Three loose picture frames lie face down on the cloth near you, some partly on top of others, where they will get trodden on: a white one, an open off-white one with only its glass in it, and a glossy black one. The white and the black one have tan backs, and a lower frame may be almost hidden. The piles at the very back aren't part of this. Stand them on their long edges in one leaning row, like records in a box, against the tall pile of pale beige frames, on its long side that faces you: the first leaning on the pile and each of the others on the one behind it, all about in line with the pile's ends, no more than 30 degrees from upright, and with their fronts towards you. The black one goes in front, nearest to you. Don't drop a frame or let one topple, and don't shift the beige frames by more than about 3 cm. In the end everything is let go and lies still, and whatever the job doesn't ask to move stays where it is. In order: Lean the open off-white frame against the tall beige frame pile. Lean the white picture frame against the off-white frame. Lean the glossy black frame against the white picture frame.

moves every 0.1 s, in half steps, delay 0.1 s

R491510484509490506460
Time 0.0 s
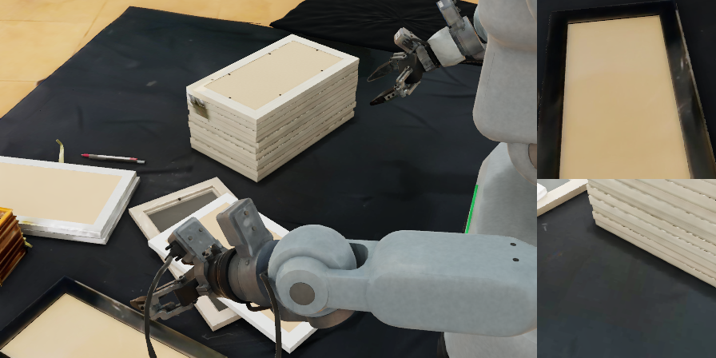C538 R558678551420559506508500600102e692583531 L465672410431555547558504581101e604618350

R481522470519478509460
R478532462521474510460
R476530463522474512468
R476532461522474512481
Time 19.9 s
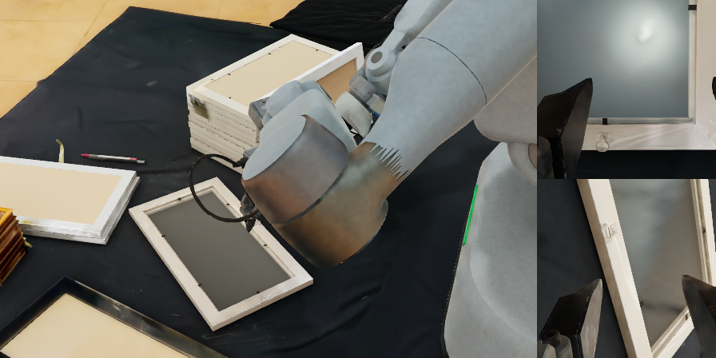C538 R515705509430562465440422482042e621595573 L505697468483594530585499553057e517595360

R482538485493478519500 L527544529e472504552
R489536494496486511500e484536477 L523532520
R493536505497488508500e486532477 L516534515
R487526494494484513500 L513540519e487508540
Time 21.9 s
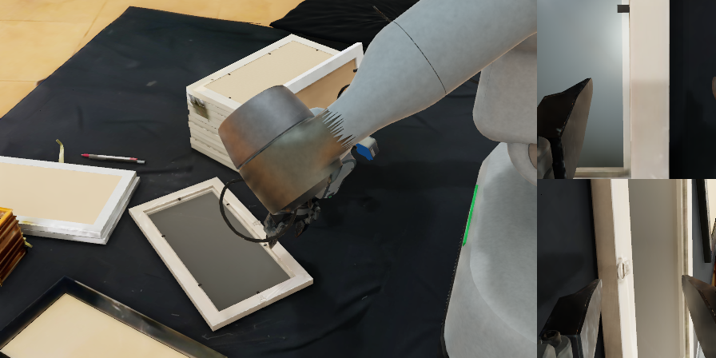C538 R507719504431540440465409479042e606611559 L513717478483594529585499553057e510598381

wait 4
R496500497 L497518508
R495500495 L494532511
R495500493 L495534507
L498522500
R496502497 L498518502
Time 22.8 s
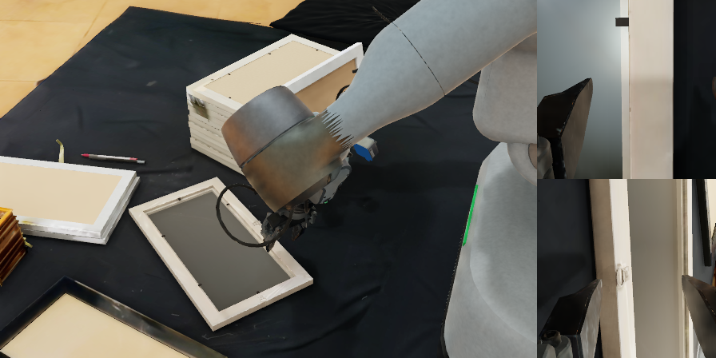C538 R507719503432540439465409478042e605611559 L512722481483594529585499553057e511600384

R494502497 L497518504
R494502497 L498518502
R494502497 L500516500
R493504495 L500514500
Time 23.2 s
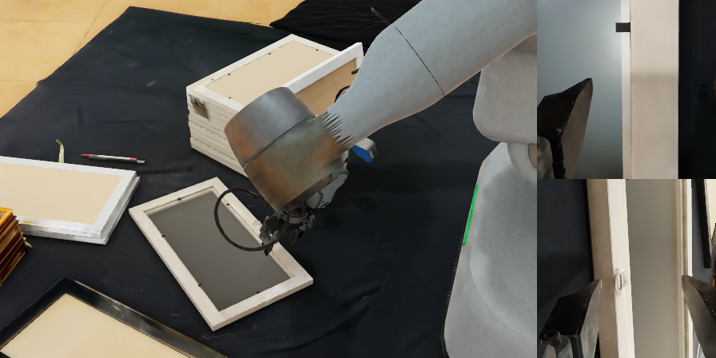C538 R506719502432540439465409478042e605612558 L511725482482594529585499553057e511601386

R491504494 L502510500e496498511
R491506496 L500508500e496496511
R492508501 L498504500
R494508501 L498506498
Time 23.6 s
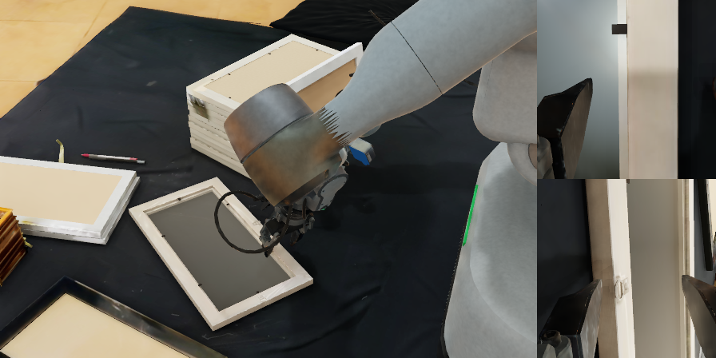C538 R505720500432540439465409478042e604613557 L511726482483594529585499553057e511601388

R496504501 L501504496
L501504496
L501504496
L501504496
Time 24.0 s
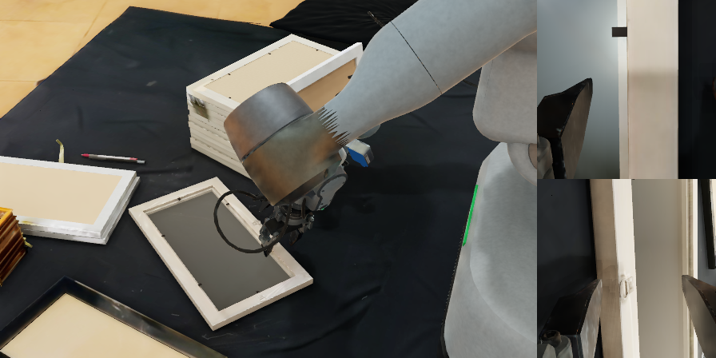C538 R504721501432541440465409478042e603613556 L511726483483594530585499553057e511601388

L501504494
L501504494
L501504496
L501504496
L501504494
L501504494
L501504494
L501504496
L501504496
L501504496498500500460
L501504496498500500460
L505506495498500500460
L507506493498500500472
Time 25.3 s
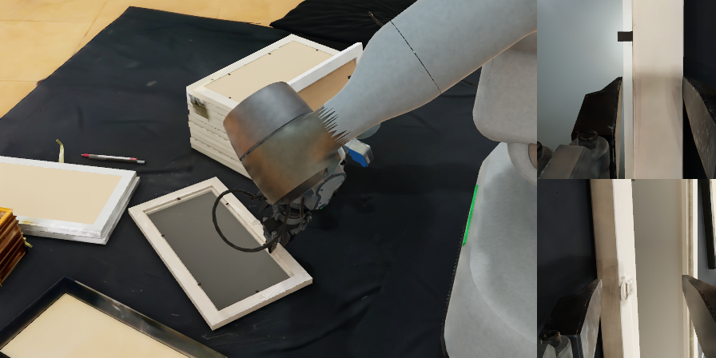C538 R504721501432541440465409478042e603613556 L510726483482594530585500553025e510601389

L505506493498500500479
L505506493498500500479
L505506493498500500479
L503506492
L503506492
L504498491501500496490
L504490491503500492490
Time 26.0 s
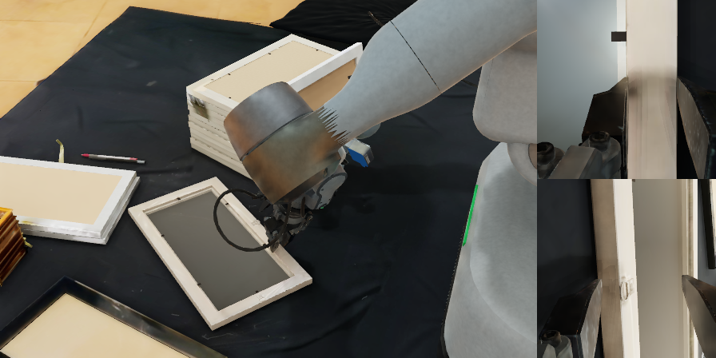C538 R504721501432541440465409478042e603613556 L511726483482594530585499553022e510601388

L501480492506500487490
L500470498509500485490
L498472502508500489490
L500478502506500491490
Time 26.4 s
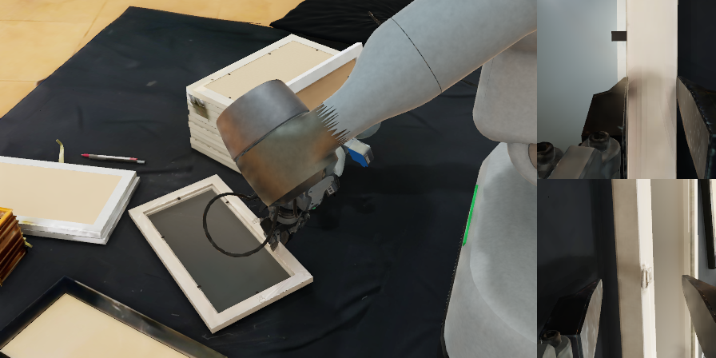C538 R504721501432541440465409478042e603613556 L511723481490594534585490553022e509598384

R489500492 L499486504
R480500486 L499492504
R476498486 L502496502
R485500495 L502496502
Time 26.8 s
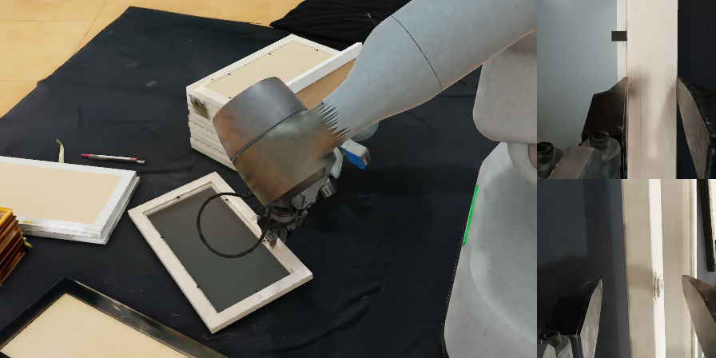C538 R502721498432540439465409479042e602614555 L511721481493593535584487552022e508596382

R490502500 L501496504e493490507
R488500498 L501496504e492490509
R485498493
R485498493
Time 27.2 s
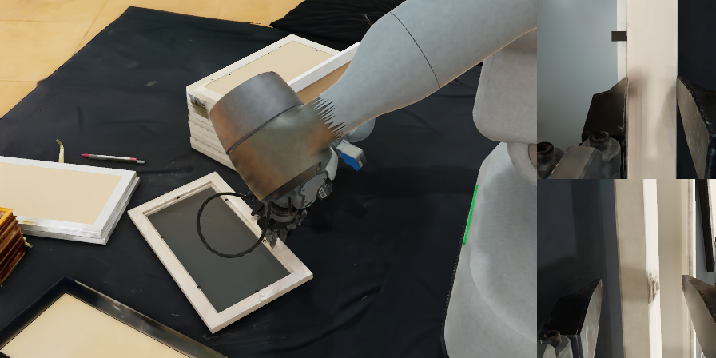C538 R500721497432540439465409478042e600615554 L511721481493593535584486552022e508595382

R487500494
R488500498
R494500499
hold
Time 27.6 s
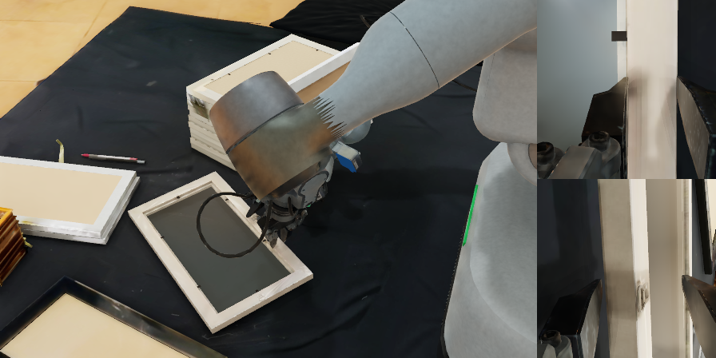C538 R498721496432540439465409479042e599615553 L511721481493593535584486552022e507595383

hold
hold
hold
R496500501500500500460 L500500500500500502535
R494500499500500500460 L500500500500500502535
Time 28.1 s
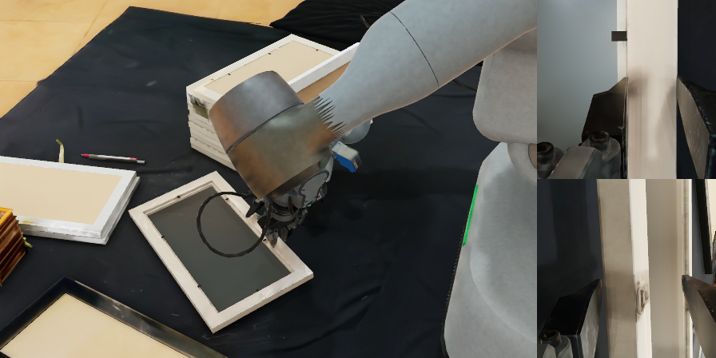C538 R498721496432541439465409478036e599615553 L511720481493593535584487552024e507595382

R494498499500500500470 L500472490500502498529
R495494495498500502480 L497448473501500494511
R494494497498500502480 L495436473501500494500
R494496497500500502480 L494434479501500494500
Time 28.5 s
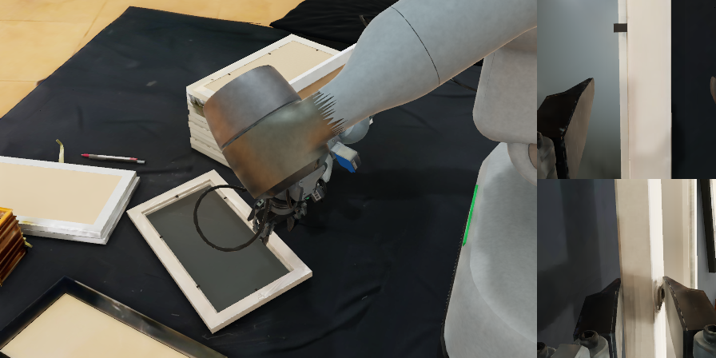C538 R498722496432541440465409478021e598615552 L511715480494593536584485552055e506592379

R496496497 L491432480501500494500
R496496497 L485436479503500496500
R495458495 L478426478503502494500
R491418494 L471414470501502492500e492430456
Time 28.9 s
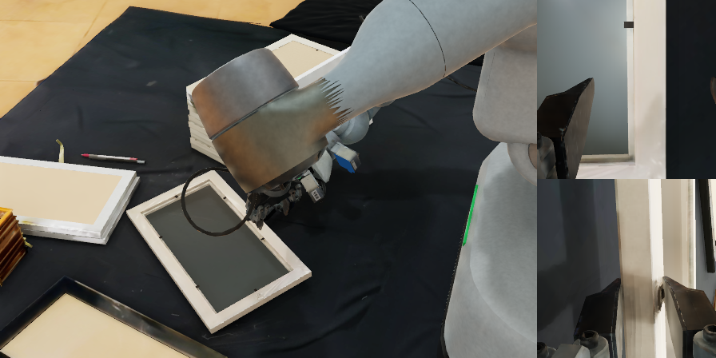C538 R497721496432541440464409478021e599614554 L508700475499593537583480552055e505581369

R484392489501500496490 L450406471503500494500e491422458
R477390482504500491482 L446410470503500494500
R480390478509498483484 L441420467501500494500
R483396481514498476485 L436422470501500494500
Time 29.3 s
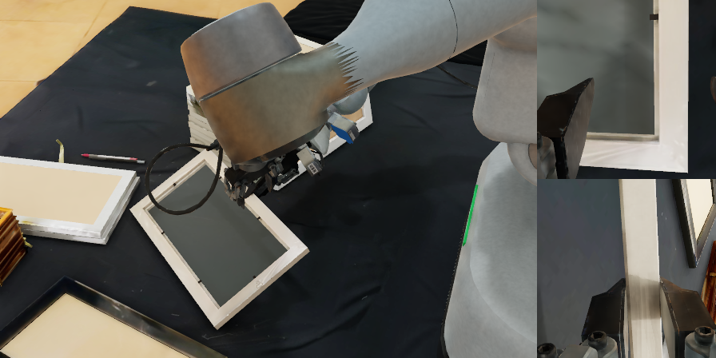C538 R496707496434547442459412475016e604605564 L501684470504592539583475551055e504569361

R489400484517498475486 L426424471e500432480
R491402484516496476486e495458526 L418430467501498496500e498428487
R488430486506496489490e498480512 L446462474
R484458489 L472492485
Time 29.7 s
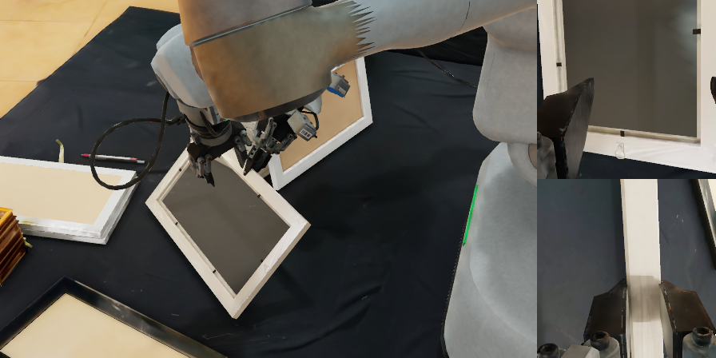C538 R496690495448568449441428464015e604594572 L488666465508591541582471549055e504556357

R494490497 L501506492
R498496498 L501506494
R499496496 L501504494
R499496496 L501504494
R499496496 L501506494
R498494498 L501506494
R498494498 L501504494
R499496496 L501504494
R497496495 L501504494
R498496498 L501506494
R498496498 L501506494
R499496496 L501504496
R498496498 L501504496
R524490482503504496490 L501504496
R549484466506508491490 L499502496
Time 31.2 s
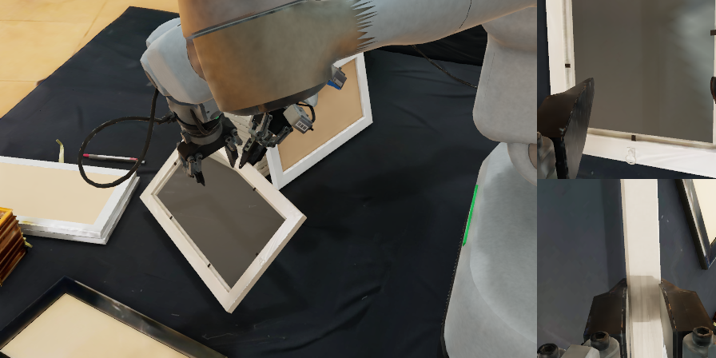C538 R495687495447569450440428464015e605593573 L486666464508591540582471550055e504555357

R564478450504506489490
R564474448504504487490 Le489464516
R563474454506506487490 Le486456520
R563476456506508487490 L495500495
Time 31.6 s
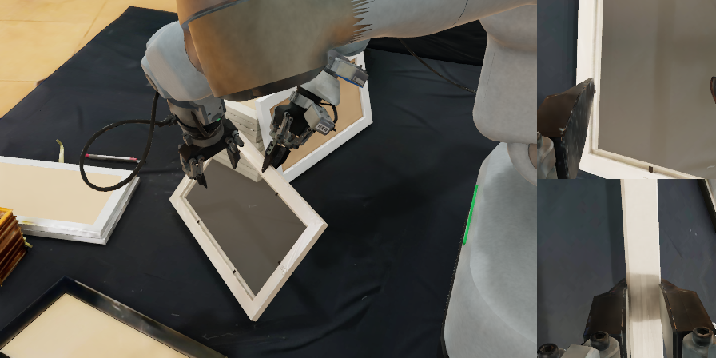C538 R507684488451576458431437464015e608592574 L487667463509591540581470550055e504552357

R567476457504510487490e517510497 L491504480499496504500
R568478461505510485490e515512495 L490508466497490506500e506474489
R565476465505510485490 L490510456495488505500e506468489
R562474470505512485490 L490512456495492505500
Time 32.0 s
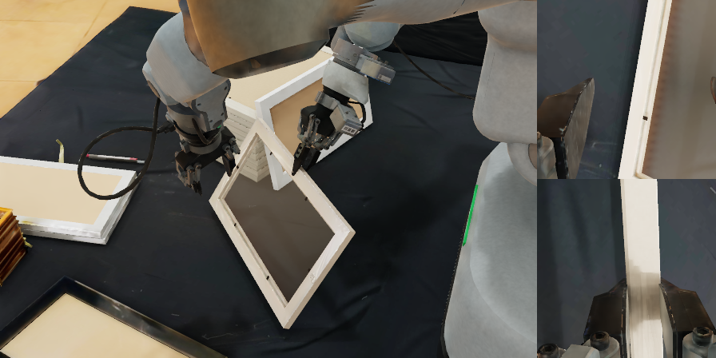C538 R519682483457583465423446467015e610593574 L485668460505592539580473554055e504548357

R566474471505514483490 L488518453497490506500
R561480476505512485490 L491518460497490506500
R560478484503514484490e512520488 L493526458495490505500e505490493
R566478495504520478490e519524487 L492532456495488505500e503490496
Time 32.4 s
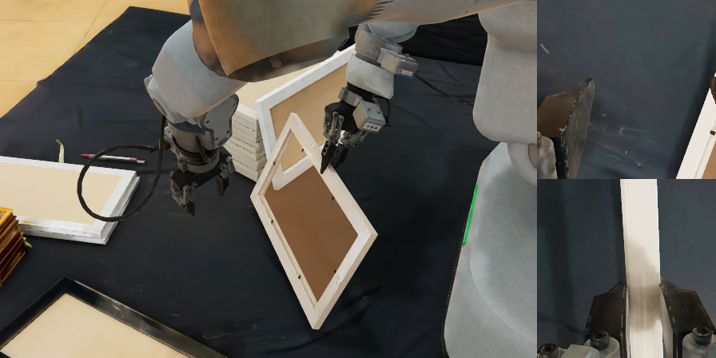C538 R534678479466591475412460474015e610595572 L482671450497593536576478561055e506546353

R544484494500514486490 L494524464495492503500
R534482502500514488490 L494526466497490504500
R547484523503522480490 L487538461497488508500
R551484533502526478490 L490552452493486507500
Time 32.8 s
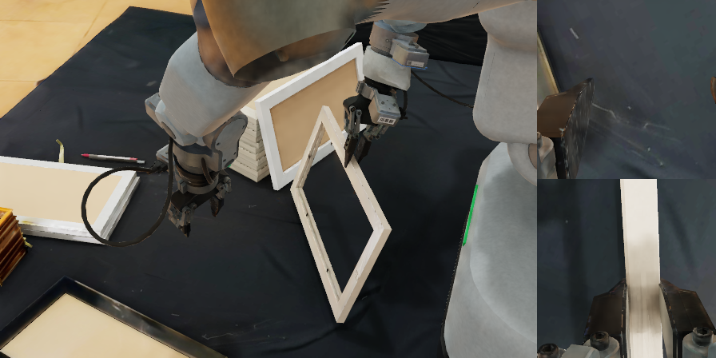C538 R544675481476595481405473485015e615600569 L479677442491594534572483567055e507546352

R546486537498530477490 L490554454493486505500
R533488555500530480490 L487552459495486505500
R523492563497530483490 L487554459495486507500
R512494547498520489490 L493538472495490503500
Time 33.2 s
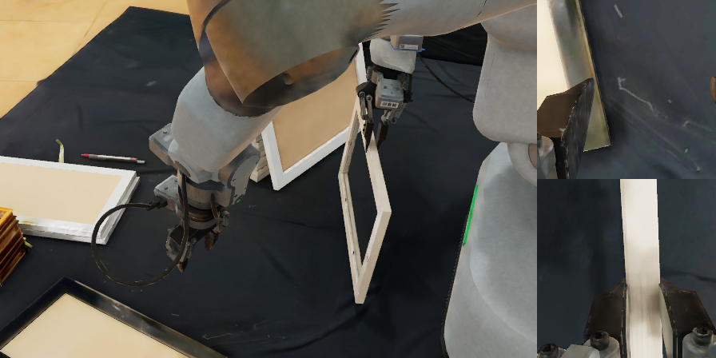C538 R553673490489598485401489504015e630609561 L476687434483594529566489574055e507551352

R509498552500518490490 L496536479495492503500
R510498561498520487490 L487538481497490506500
R506500568500522486490 L491540480497490504500
R500500569502522488490 L489540482495490503500
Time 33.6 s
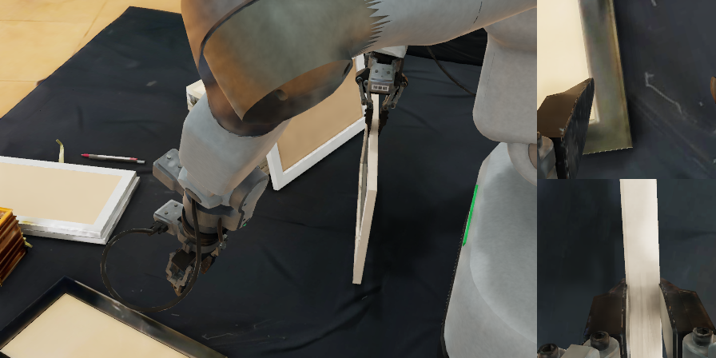C538 R555672500494598484401496516015e635607562 L475694430479594525561493579055e506554353

R499502573502522488490 L486542485495490505500
R497502577502522488490 L488542486495490505500e498538510
R493502576500522488490 L490544486497492506500e501540508
R488502577500520490490 L487544492497492504500
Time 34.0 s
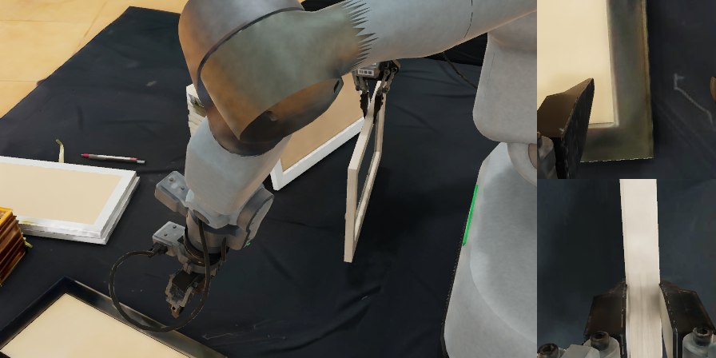C538 R556673515500598482405506531015e638601566 L473704426474594520555498583055e505561356

R486502581501520492490 L487546492497492504500
R484502578499520494490 L482544497
R484502576499518494490 L486546498
R484502578499518494490e491460529 L484544501
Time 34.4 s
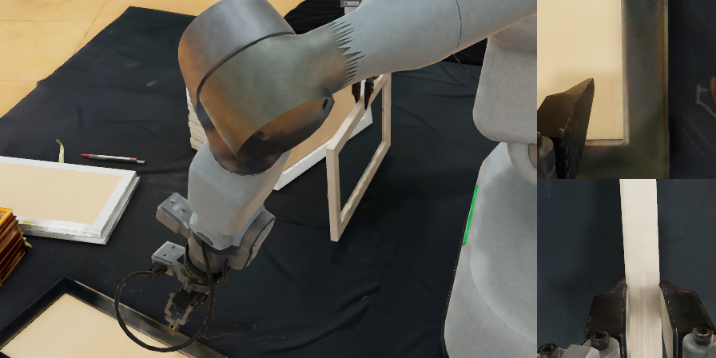C538 R554673528503598481410511542015e638598568 L471712425471594518552500585055e504567360

R480502578499516496490e489458528 L488524500
R482506580499516496490 L492508497e505512497
R480506576499516496490 L496500501e505506493
R481504574499516496490e483476517
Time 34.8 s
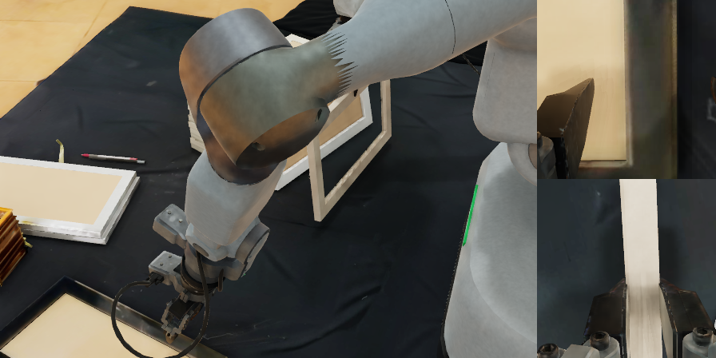C538 R550675544505598479416515553015e636591573 L469717425471594518552499585055e504571362

R475502575498516498490e478470520
R478504577501516496490
R476504569499514496490
R476504555496510497490
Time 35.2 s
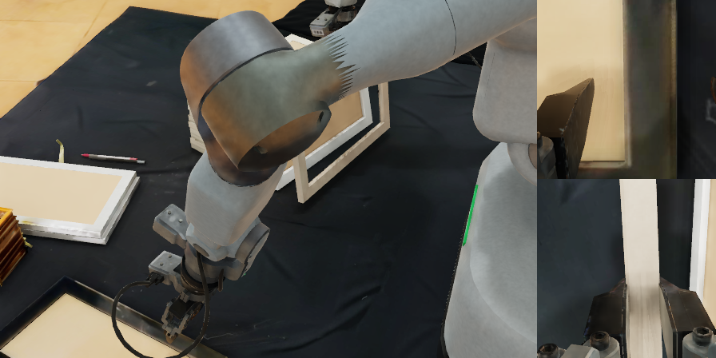C538 R546675557504597477422518561015e632588575 L469717426471594518552499585055e504571362

R478504545498508498490e471480513
R484502536500508498490e474470518
R487506528
R488510520
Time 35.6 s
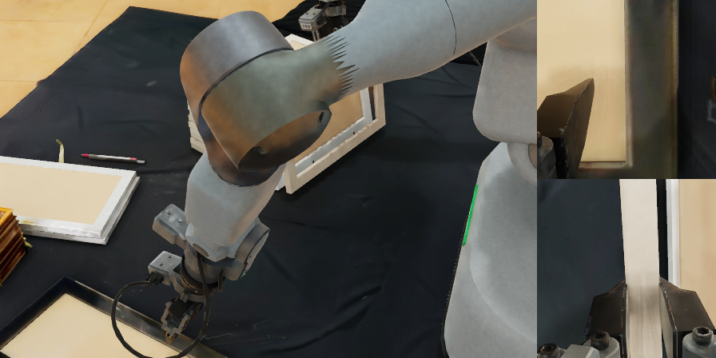C538 R541676566504597475427520565015e626586577 L469717425471594518552499585055e504571362

R490512512
R490510510e482484509
R490508510e482478511
R494506513
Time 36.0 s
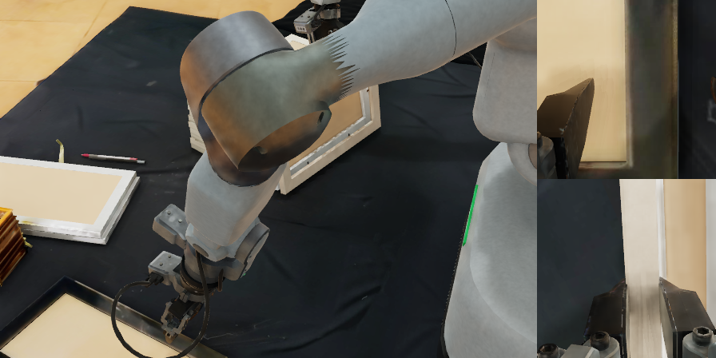C538 R539679568504597475427520565015e624585578 L469717425471594518552500585055e504571362

R496504509
R498504502
R500506500e491484506
R500504500e492482509
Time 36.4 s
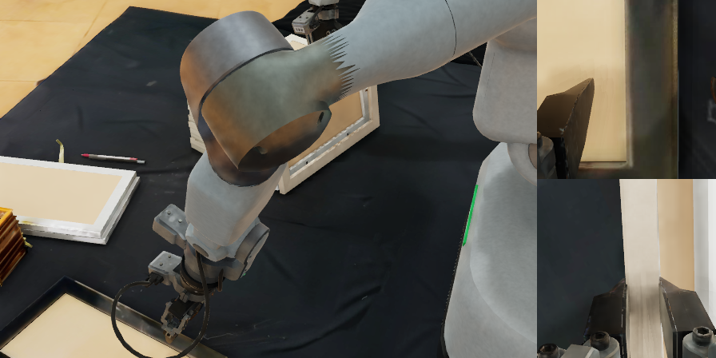C538 R538680569504597475427520565015e622584578 L469717425471594518552500585055e504571362

R503500505
hold
hold
hold
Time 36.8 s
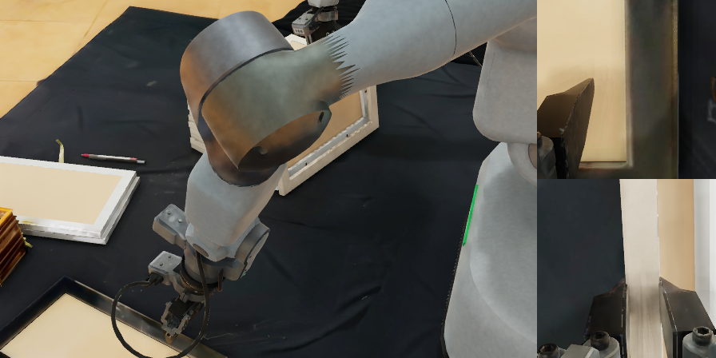C538 R538681569504597475427520565015e622582579 L469717425471594518552500585055e504571362

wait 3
R500500500500500500514 L495522505
R502500498500500500510 L488542510
R500492500500500500507 L490542510
R498484502 L489530506
R491474505e490474510 L491520505
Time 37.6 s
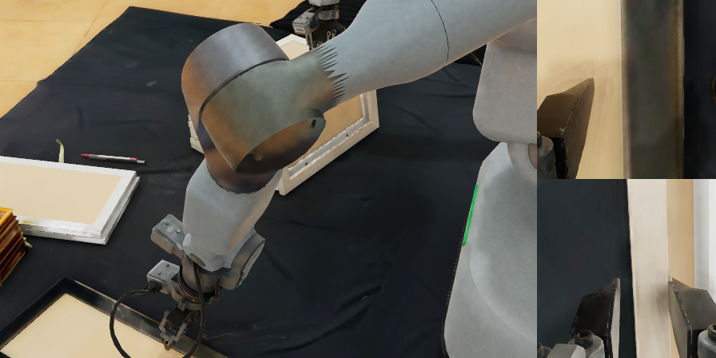C538 R539680570504597475427520565024e622581580 L467724426471594518552500585055e504576367

R489470506e488468512 L495514505
R495468495504494503500 L497508506
R500470480505490505500 L499504504
R499474471505488505500 L499502506
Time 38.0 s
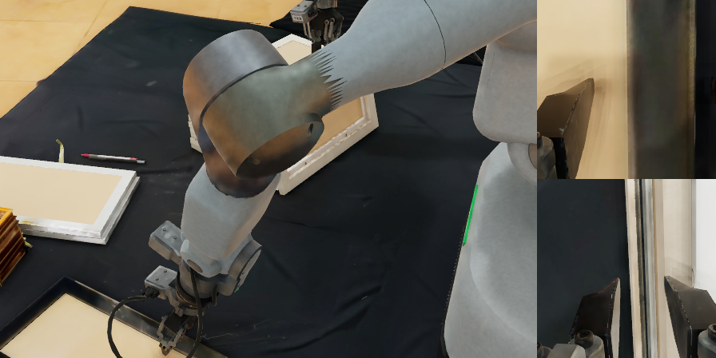C538 R537673570504597476425518564024e622576581 L466726427471594517552500586055e504578368

R498480477505490505500 L501502504
R500488480505490505500e507478507 L501504504
R501496484505490505500e505476507 L501504504
R501498482505488505500 L504504503
